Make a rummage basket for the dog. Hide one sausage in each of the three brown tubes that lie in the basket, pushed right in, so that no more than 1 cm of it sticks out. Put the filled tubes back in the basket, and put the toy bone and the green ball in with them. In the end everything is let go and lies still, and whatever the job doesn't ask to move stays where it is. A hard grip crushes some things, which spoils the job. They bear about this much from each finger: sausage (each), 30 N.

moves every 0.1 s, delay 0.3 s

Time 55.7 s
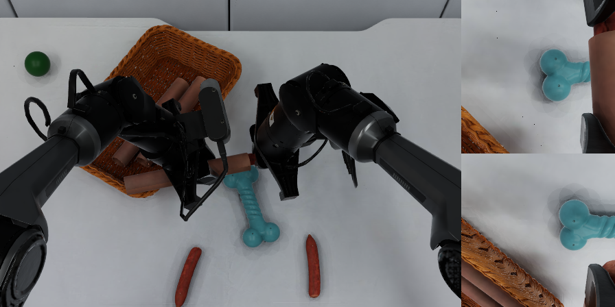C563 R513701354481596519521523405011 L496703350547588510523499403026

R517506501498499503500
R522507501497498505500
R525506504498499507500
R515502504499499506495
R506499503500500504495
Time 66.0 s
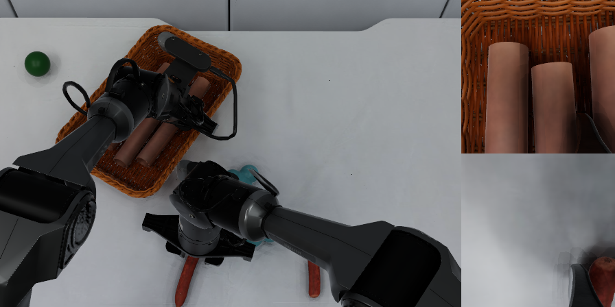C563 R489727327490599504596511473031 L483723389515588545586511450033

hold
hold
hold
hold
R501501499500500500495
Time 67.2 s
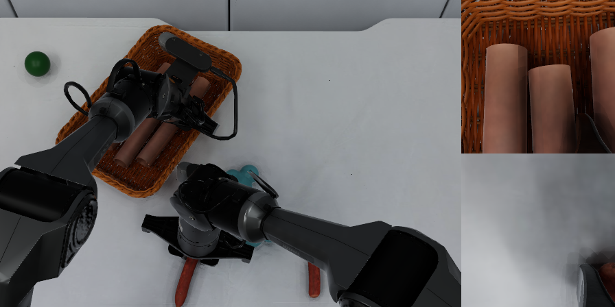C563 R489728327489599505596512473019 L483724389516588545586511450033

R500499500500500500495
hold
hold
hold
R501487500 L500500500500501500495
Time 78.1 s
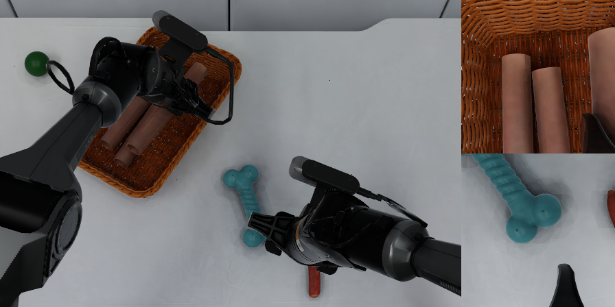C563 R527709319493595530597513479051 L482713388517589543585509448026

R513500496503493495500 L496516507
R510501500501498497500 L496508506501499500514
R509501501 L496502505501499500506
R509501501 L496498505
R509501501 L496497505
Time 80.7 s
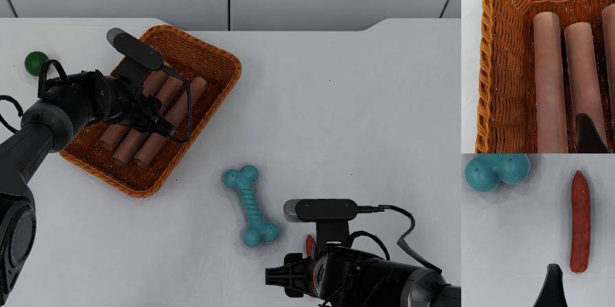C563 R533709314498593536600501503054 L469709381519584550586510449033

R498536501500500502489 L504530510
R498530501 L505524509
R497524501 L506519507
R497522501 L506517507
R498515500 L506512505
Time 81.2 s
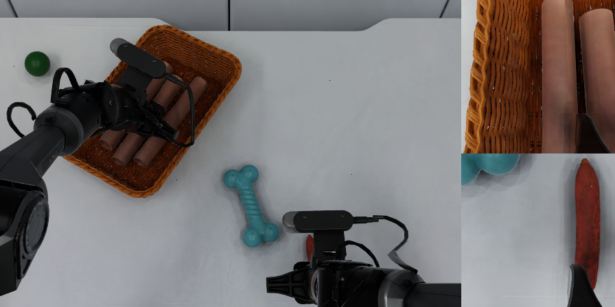C563 R534722315500593536600499503031 L468719384517585551587511453033

R499509498 L505508503
R499505497 L504504502
R499505496 L504503501
R499505496 L504503501
R499504496 L504503501
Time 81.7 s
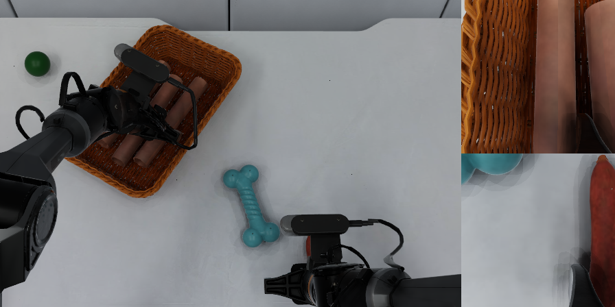C563 R533726316498593537600501504031 L469723385517584551588511453033

R500503497 L503503501
R499502498 L502502500
hold
hold
hold
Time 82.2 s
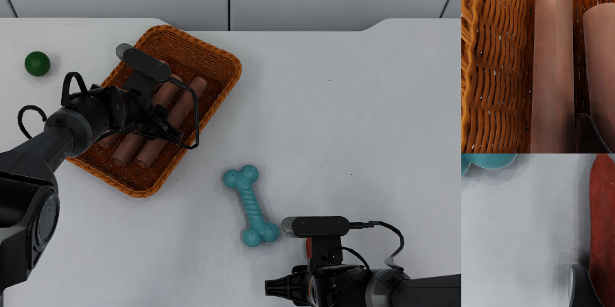C563 R533727315498593536600501503031 L469723386517584551588511453033

hold
R500500498
R500500496
R501500497500500500495 L500500500499500500495
R500499498500500500495 L500500500500500500495
R498498499500499500492 L500500499499500500492
R498498500500499500492 L500500499499500500492
R498498500500500500492 L500501499499500500492
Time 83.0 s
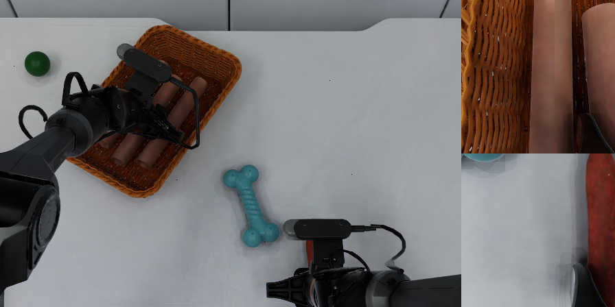C563 R534728315499594535600501502027 L470723386517584551588511453028

R498498500500500501492 L500500499499500500495
R498498500500500501492 L500500499500500500495
R498498501501500500493 L500500499500500500506
R498498501501500500495
R498498501
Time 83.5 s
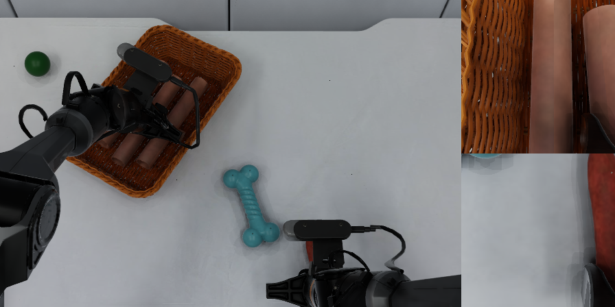C563 R534728314499594535600501502014 L470723386517584551588510453026

R499498502
R500498502
R500487500500500500506 L500493499
R501475498 L499485498
R504468502498491496500 L499472496
R507467507496482493500 L498461496
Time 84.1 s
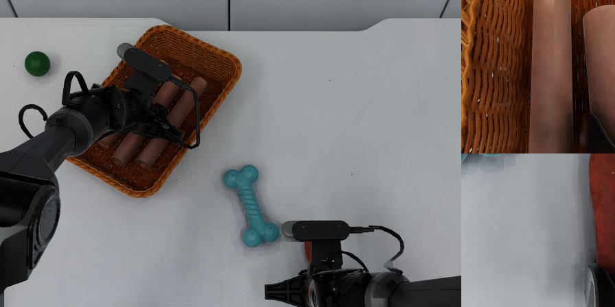C563 R533726314498593536600501503012 L470723386517584551588510453026

R509474513494472491500 L498454495
R511480517493468490500 L498454494500501500500
R510484519494464492500 L503461483497507502500
R509484519494462493500 L507468474494514504500
R507483520495461496500 L514479461492524504500
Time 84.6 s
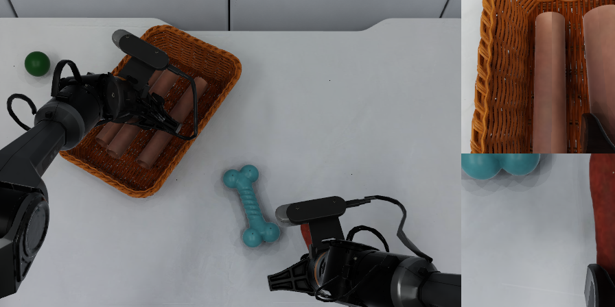C563 R534714318496595531596496528012 L469710384518585550587510452026

R506482520496460498500 L520489451491532504500
R505480521499459500500 L525494445492537501500
R504478521501458502500 L528495442492539499500
R503475523504457503500 L529490444495540496500
R502472524506456505500 L530486445496540493500
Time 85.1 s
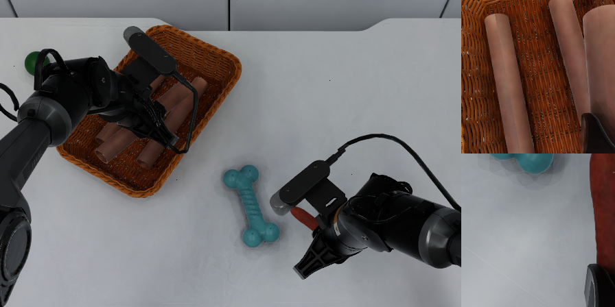C563 R537707327487597519568494573012 L475703369527591533567507426026

R498469525510456506500 L528483449499537490500
R494467526514456506500 L526482453500534489500
R483476519511468505500 L521483462501527490500
R475485511507481503500 L517485471501521491500
R481495503502493502500 L510489483501513494500
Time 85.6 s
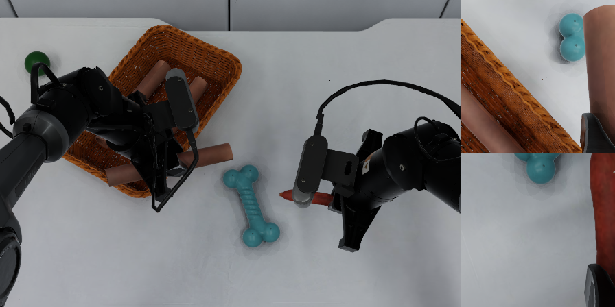C563 R537696337470594515514489598012 L486699348546588509521499402026

R489502499 L506493490500507496500
R496504499 L503496495500503498500
R498504499 L502496497
R498503499 L502496497
R498503499 L502496497
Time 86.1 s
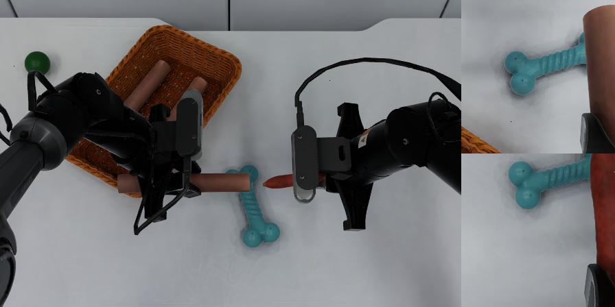C563 R532692340465592517498482598012 L490696341553585501503499400026

R498503500 L501497497
R499502500 L501499498
hold
hold
hold
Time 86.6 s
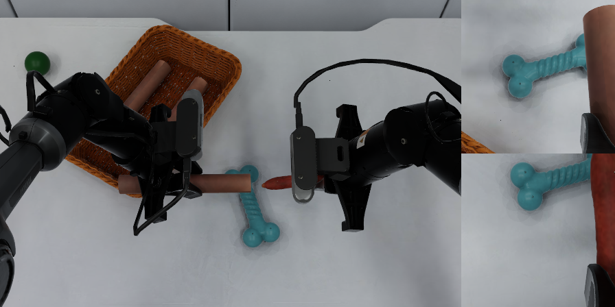C563 R532692340464592515499483599012 L491695341554584500502499400026

R496501500500503499500
R491504500500506499500
R493504500500506499500
R497502502501504499500
R500500505502502500500
R501500505
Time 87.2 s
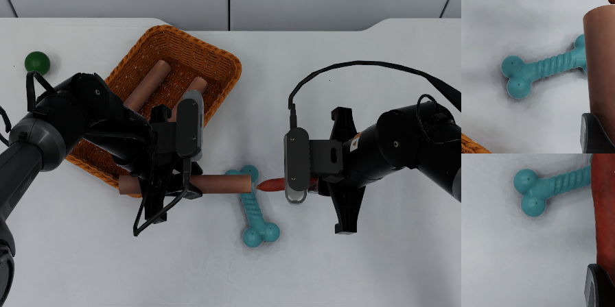C563 R529693339466593515502485599012 L491695341554584500502499400026

R501499505
R501500505
R501500504
R501500502
hold
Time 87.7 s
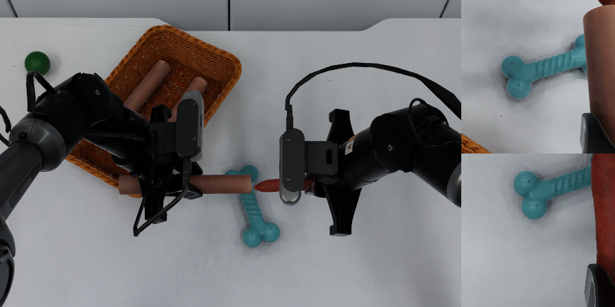C563 R529693339466592516503484599012 L491695341554584500502499400026

hold
hold
hold
R496501499
R491501500
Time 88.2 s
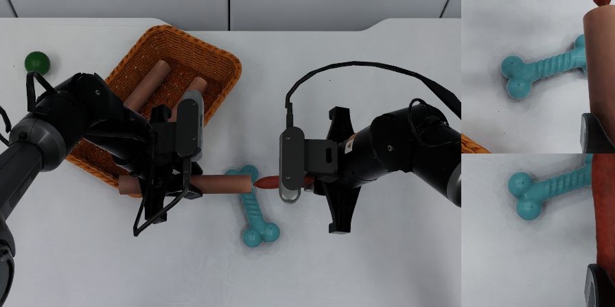C563 R529693340466592517503483598012 L491695341554584500502499400026

R485501500
R480499500
R477498501
R475498501
R474498501
R474498500
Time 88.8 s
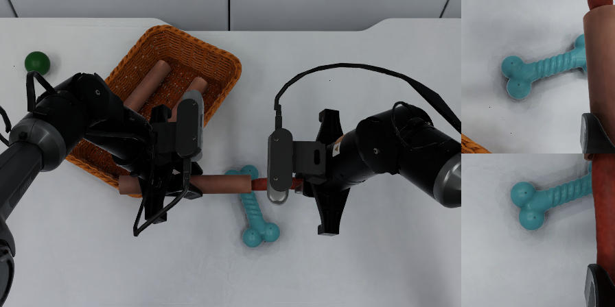C563 R524694340466593517504483599012 L491695341554584500502499400026

R477498500
R481498500
R488498500
R493498500
R496498500500501500515
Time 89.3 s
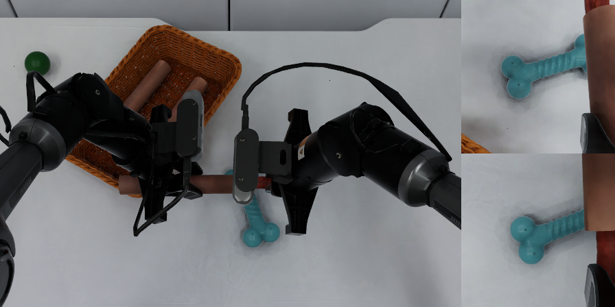C563 R515694340466592517503483598012 L491695341554584500502499400026

R498498500500500499515
R508500500500498506509
R518501499500496512500
R525502499500495517500
R527500501501496520500
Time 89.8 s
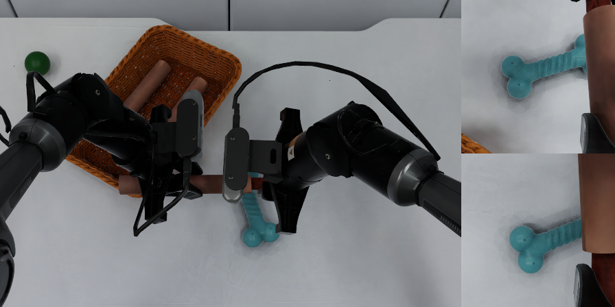C563 R513694340466592518504483598026 L491695341554584500502499400026

R516497502502497514495
R505495501502498508495
R499495500502499503492
R498496499501500502492
R499496499501500502492
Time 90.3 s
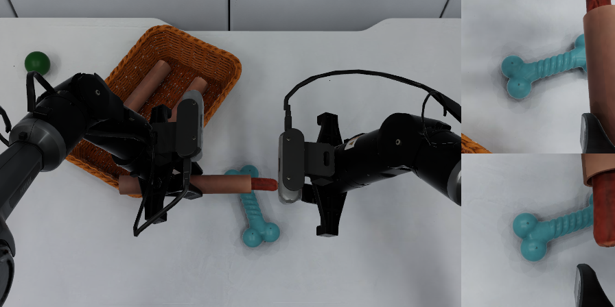C563 R523696340448584514503485599023 L491695341554584500502499400026

R499497499501500501493
R500497499500500501495
hold
hold
hold
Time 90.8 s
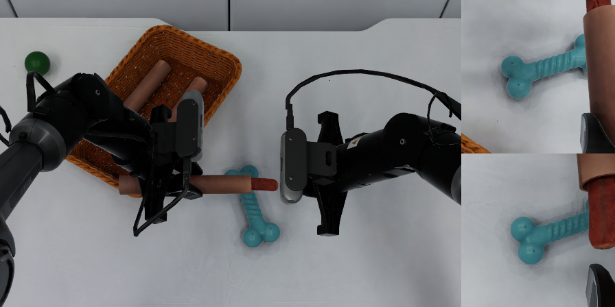C563 R523695340446583515502483599008 L491695340554584500502499400026

hold
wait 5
R497500499500500500495
R495501499500500500495
R492501500
R488501500
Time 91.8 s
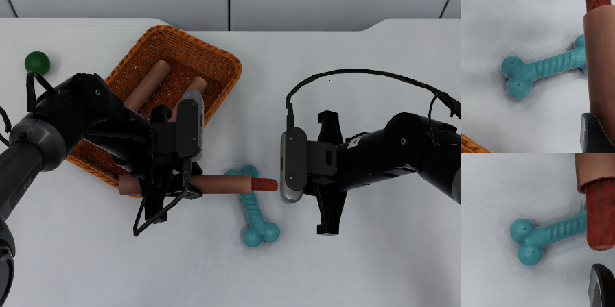C563 R523695340446583516503483599002 L491695340554584500502499400026

R482500501
R478501503
R477502504
R477502505
R481502505
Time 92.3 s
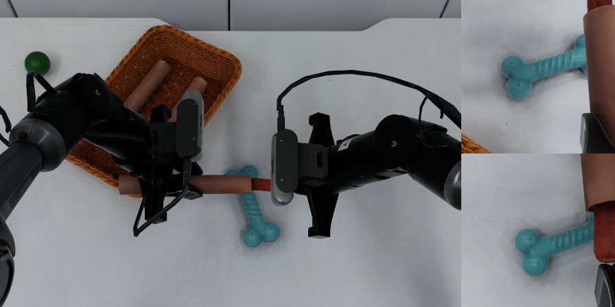C563 R518695339445583514502484599000 L491695340554584500502499400026

R484501506
R490501506
R494501506
R496501505
R496501505
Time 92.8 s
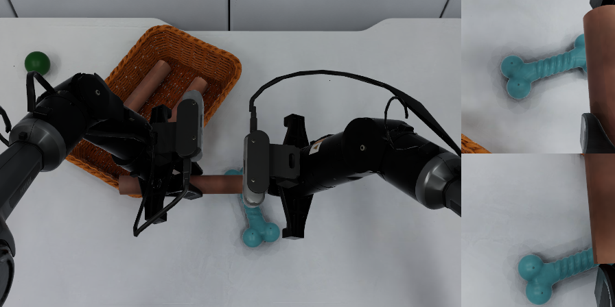C563 R511695339446583514502485599000 L491695340554584500502499400026

R496501505
R497501505
R497500504
R498499502
hold
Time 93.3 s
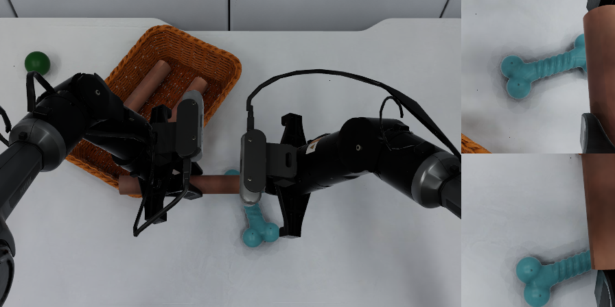C563 R511695340446583515502484599000 L491695340554584500502499400026

hold
hold
R512501499499501499500 L494490504500497501500
R524503497498502499500 L487481506499495502500
R530515487491512493512 L477491529499480507500
R532528476484521487512 L468505550499465511500
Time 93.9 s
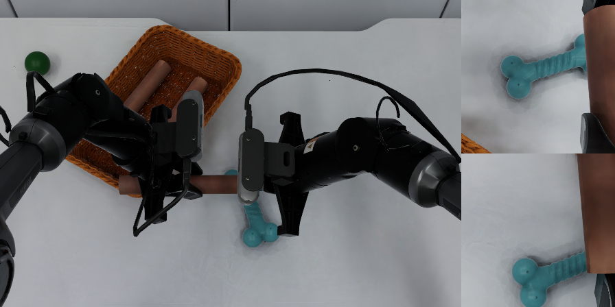C563 R510696340446583515503484599000 L491695340554584500502499400026

R526533474484529483517 L463519568501453512500
R522532475486531481510 L461528576503448511500
R519527481492533483515 L461526580507447506500
R519524486497535484511 L462521582511447502500
R516519492503535487515 L469521574513455498500
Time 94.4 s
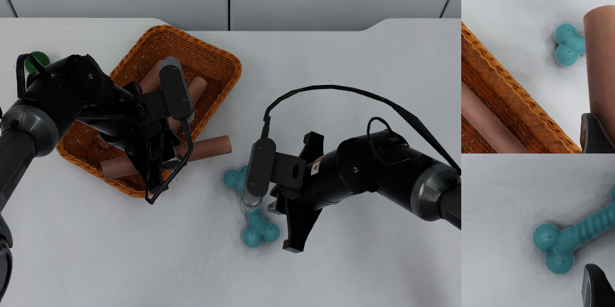C563 R518703334464592516528495596019 L481696357539590519543500410026

R514515497507535489510 L476524564513464496500
R509508502512534495515 L485532542510478497500
R505504506515533498511 L491539527507488498500
R497498507518530504515 L494538517505494499500
R492494508520528508510 L495536511503497500500
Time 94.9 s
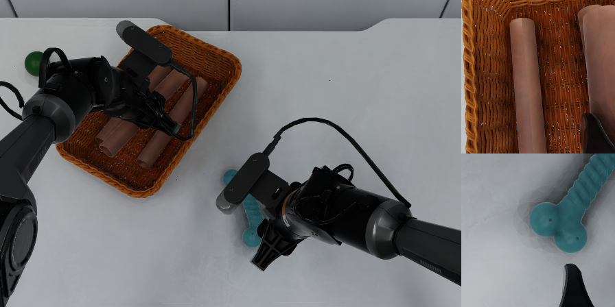C563 R519708332488594533568483572043 L471708382520586546585509448026

R486490507520524513513 L496527508
R483489506519521515509 L496520508
R493493505513514510505 L496511507502499501514
R503498504507508503500 L495505506502499501506
R511502504503504498500 L496500506503499500500
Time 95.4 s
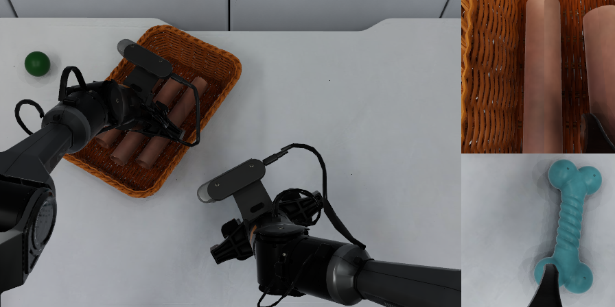C563 R510705333489579560591483538065 L470721385518585548587509451026

R514503503501503496500 L495499507503498500500
R514503503500502495500 L495500506503499501500
R514503503500502495500 L495501505
R512503502500502496500 L496501504
R508502501 L497501502
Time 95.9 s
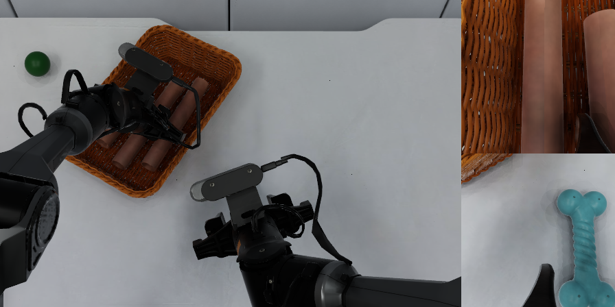C563 R508704334488575565594487532065 L470722385519585549587509452033

R504501501 L497501501
R502500501 L498501501
hold
hold
hold
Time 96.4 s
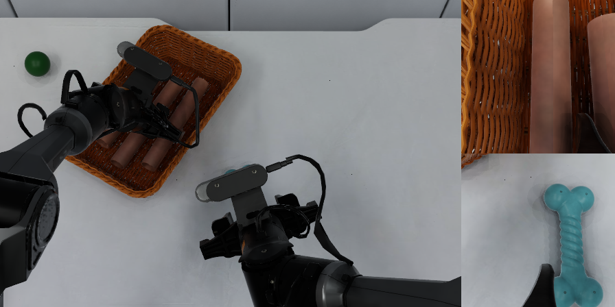C563 R510704334491575565594484531065 L470722386517584551587511452033

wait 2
R499506504500500500496 L500489498
R499511508 L499478495
R498518513501500501490 L494464494500499499500
R494520517501499502491 L489454494
R491522519501499503488 L470463504499495497508
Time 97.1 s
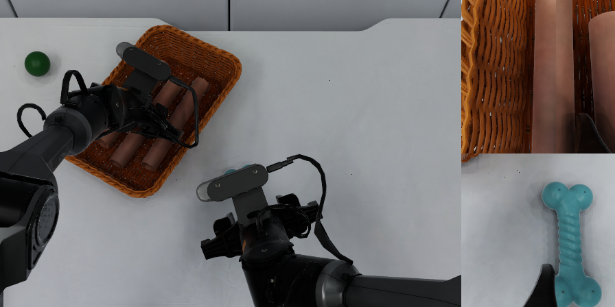C563 R511706334493576565594482530063 L469721386517584551587511453033

R490522520501499503491 L453474514498492497508
R490519517501499503491 L440486522499491496512
R491517515501498503495 L435492525500491495509
R491513511501498503500 L434498522500492494512
R491512509501498503500 L435499519500493493508
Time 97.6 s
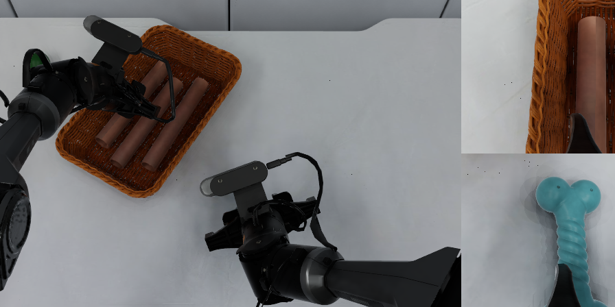C563 R512717341495576565594481529045 L455707390515583553592508461044

R492510507 L437497515501494494511
R492510506 L440495513503494494508
R492510506 L453495509503496495507
R492510507 L465496506502498496500
R492506505 L483498502
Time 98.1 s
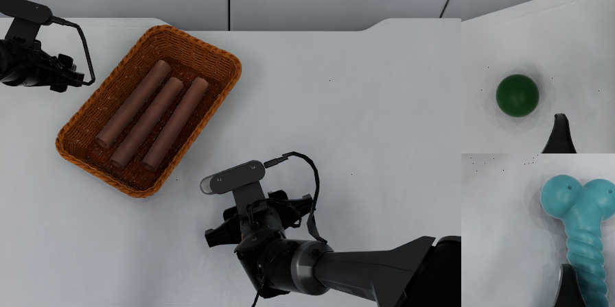C563 R511723344494576565594482530043 L425706399514581557597502474062

R493502503 L497499500
R493499502 L505500499
R493498501 L507499499
R493498501 L506499499
R493498501 L506499500
